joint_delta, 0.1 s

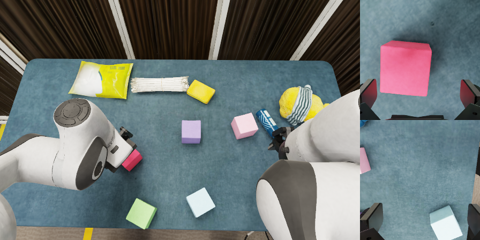R joints 1 -41 -1 -153 0 113 44, 336 -251 310, 2 0 -100, -100 -3 -2, 85. L joints -9 -6 0 -153 0 146 73, 412 182 134, 0 0 -100, -79 61 0, 85. Camera 225 -29 858, 39 1 -92, 0 -100 -1

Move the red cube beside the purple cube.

L497559500521502538526500
